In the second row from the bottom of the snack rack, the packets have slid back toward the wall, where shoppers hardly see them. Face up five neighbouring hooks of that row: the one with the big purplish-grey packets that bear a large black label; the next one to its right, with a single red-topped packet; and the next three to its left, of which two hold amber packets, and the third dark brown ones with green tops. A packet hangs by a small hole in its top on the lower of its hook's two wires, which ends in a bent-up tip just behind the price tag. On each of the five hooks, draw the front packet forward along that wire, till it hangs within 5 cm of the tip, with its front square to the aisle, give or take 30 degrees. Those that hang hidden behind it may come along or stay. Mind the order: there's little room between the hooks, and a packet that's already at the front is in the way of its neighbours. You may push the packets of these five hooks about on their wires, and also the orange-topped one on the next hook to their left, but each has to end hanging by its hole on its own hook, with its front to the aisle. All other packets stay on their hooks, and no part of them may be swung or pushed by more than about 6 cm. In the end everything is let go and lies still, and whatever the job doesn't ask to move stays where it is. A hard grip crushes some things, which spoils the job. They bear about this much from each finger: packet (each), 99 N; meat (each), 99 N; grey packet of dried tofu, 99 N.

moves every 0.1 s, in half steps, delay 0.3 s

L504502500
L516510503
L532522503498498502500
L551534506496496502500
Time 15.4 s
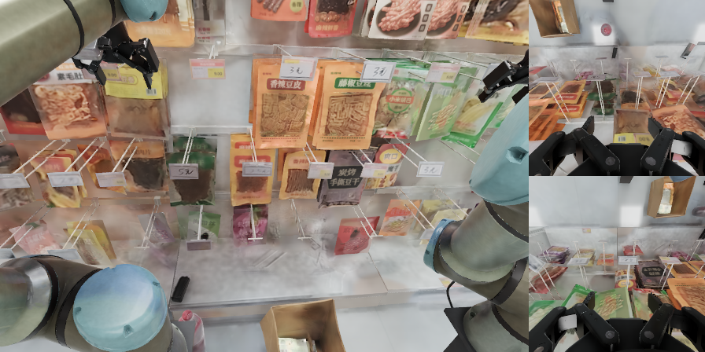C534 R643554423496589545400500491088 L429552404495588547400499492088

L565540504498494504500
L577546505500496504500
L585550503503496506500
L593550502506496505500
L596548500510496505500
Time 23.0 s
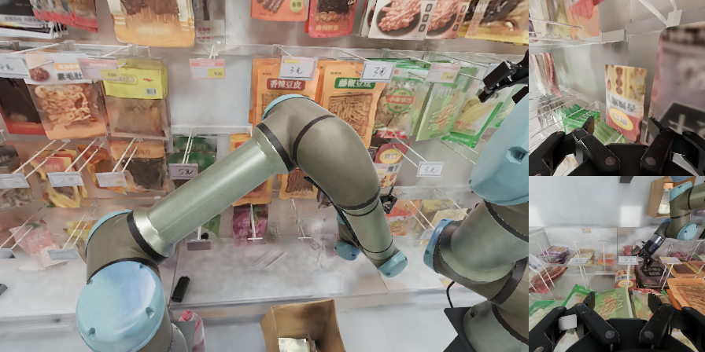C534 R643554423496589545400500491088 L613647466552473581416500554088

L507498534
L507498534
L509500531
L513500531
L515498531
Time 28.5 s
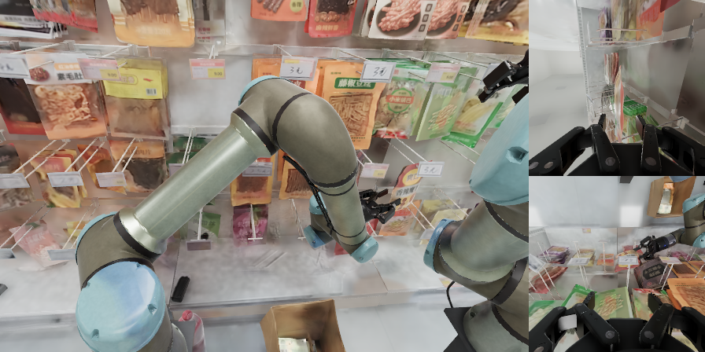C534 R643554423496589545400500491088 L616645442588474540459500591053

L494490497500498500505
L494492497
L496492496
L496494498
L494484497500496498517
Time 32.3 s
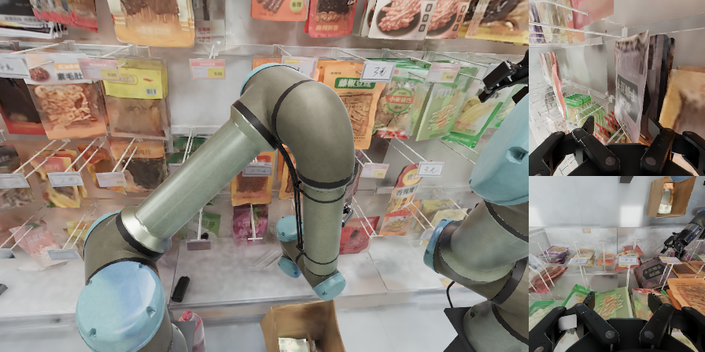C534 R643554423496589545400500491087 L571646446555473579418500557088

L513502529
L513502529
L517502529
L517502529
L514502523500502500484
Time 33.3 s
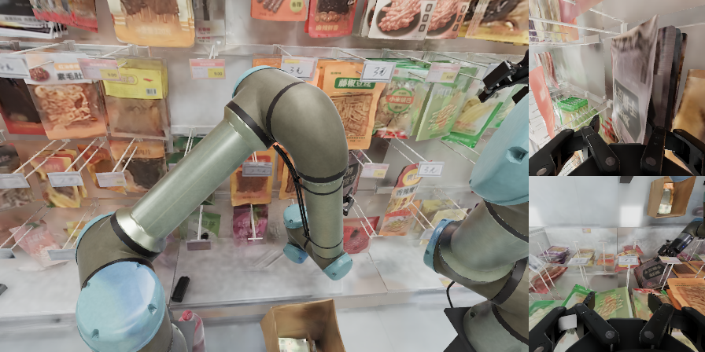C534 R643554423496589545400500491087 L576646458556473578419500559073

L492500499500510500465
L494500499500508500480
L492502499498508500465
L494498499500508500480
L491494491500514500481
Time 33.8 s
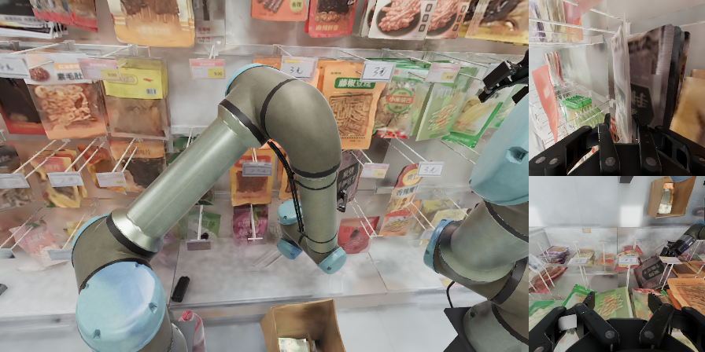C534 R643554423496589545400500491087 L574646458562473574423500564030

L492494481500518500493
L492492473500520500494
L491492471500520500495
L493492468500522500495
L495492468500522500495
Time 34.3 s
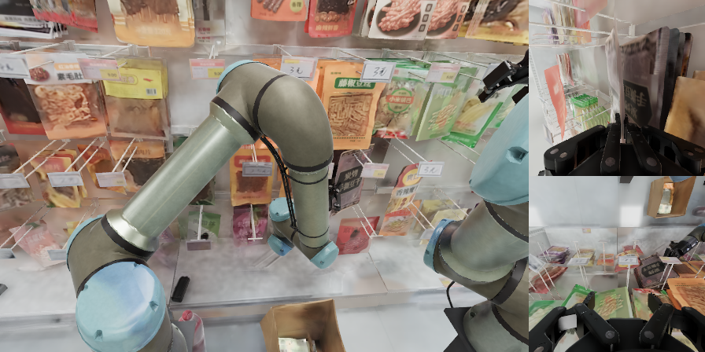C534 R643554423496589545400500491087 L573646456569474568430500571005

L497492468500522498495
L499494468500522498495
L497496468500524500495
L499496466500524500496
L499496468500524500496
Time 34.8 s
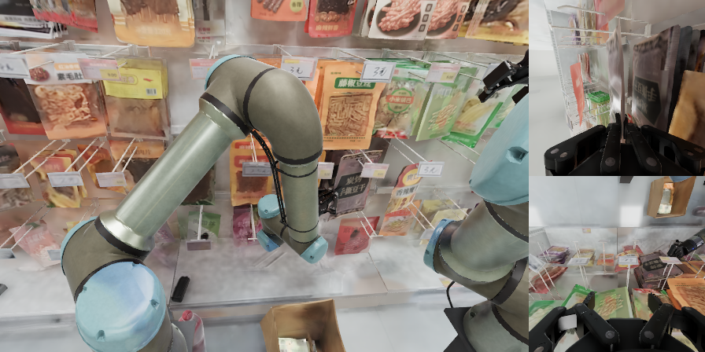C534 R643554423496589545400500491087 L572645449579473555443500582005

L499496470500522498496
L498498482500514500496
L499498490500508500496
L500500496
L500498496
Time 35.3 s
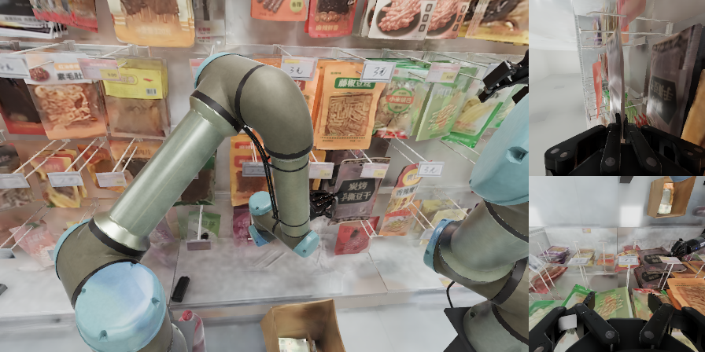C534 R643554423496589545400500491087 L571645442588473540459500591005

L502496496500502500496
L500496496500502500514
L500496498500502500513
L492498499500498500531
L486498495500496500521
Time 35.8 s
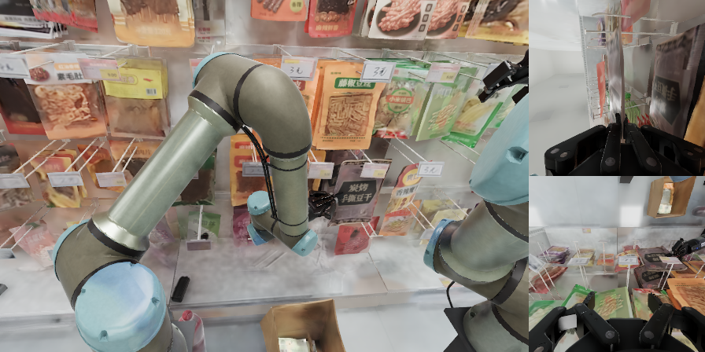C534 R643554423496589545400500491087 L571645440589474538461500592005

L484496495500496500517
L485496493500496498522
L488496495502496498517
L486498495500496500517
L488500495500496502510
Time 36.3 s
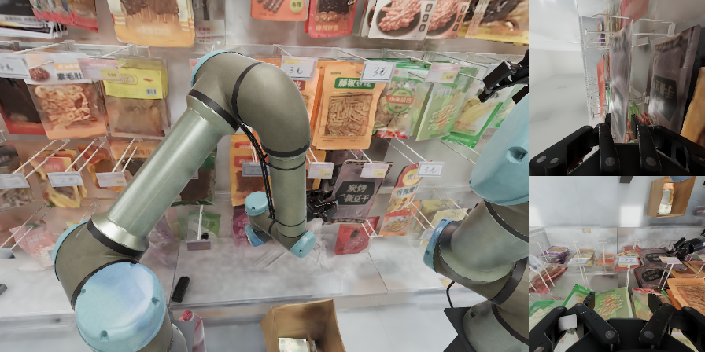C534 R643554423496589545400500491087 L569644439588474539460500592035

L490498495500496500518
L490496497500496500518
L492494497500498500517
L492498497
L494496497500498500500
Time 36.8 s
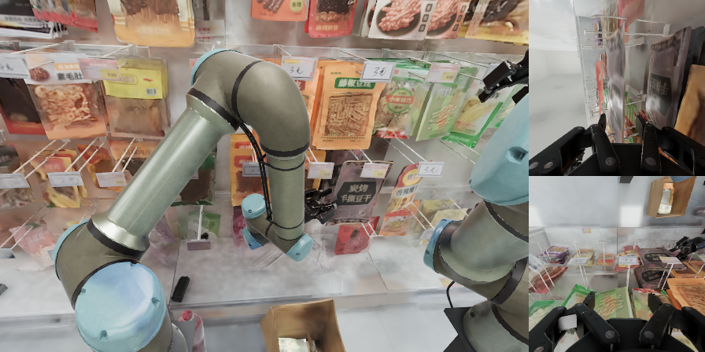C534 R643554423496589545400500491087 L566644438587473542457500590059

L494496499
L496496498500496500500
L494490497500494498517
L489482493500492498517
L492484495500496500517
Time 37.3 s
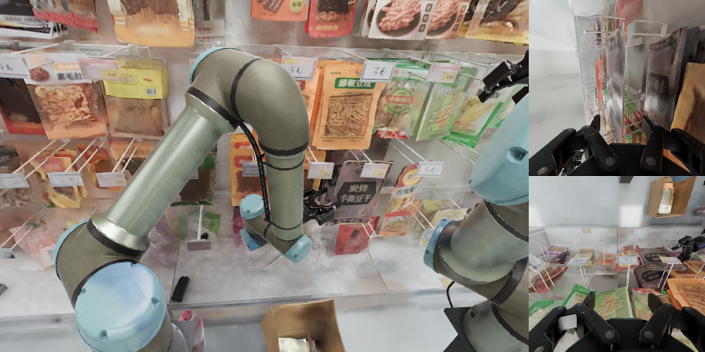C534 R643554423496589545400500491087 L565643438586474543456500590070

L496492496502498500505
L500498500
hold
hold
hold
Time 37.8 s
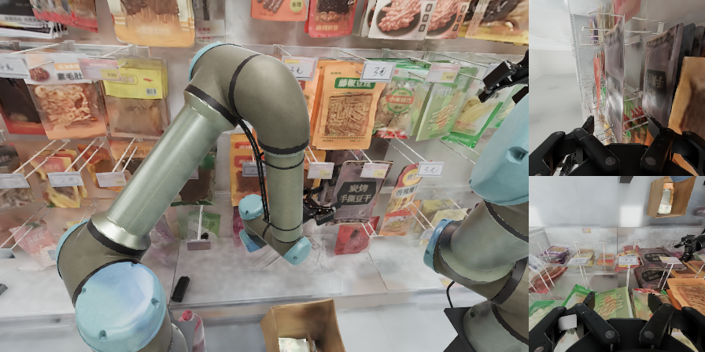C534 R643554423496589545400500491087 L563641437585473546452500588088

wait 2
L486502505498494502500
L449508518496478502500
L396516531492460505500
L353522537493444507500
L330524533491440511500
L341522522493446511500
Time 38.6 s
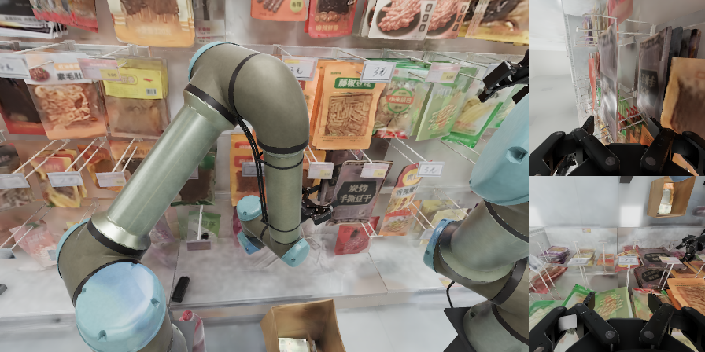C534 R643554423496589545400500491087 L558642439581475553445501584088

L387514512495464508500
L446504503498484504500
L486500501
hold
hold
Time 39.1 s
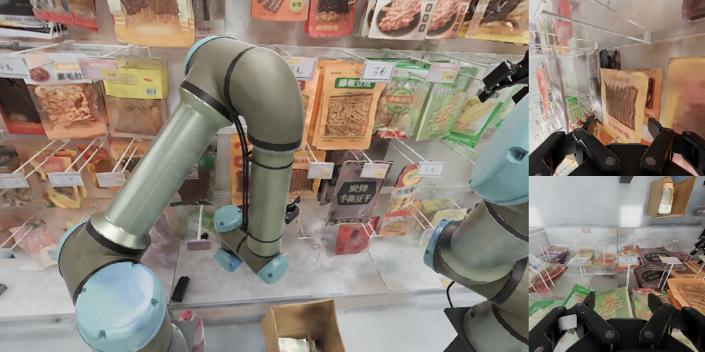C534 R643554423496589545400500491087 L527647444557483581418500558088

hold
L503500512
L506500524
L509500531
L509500531
L511500531
L513500531
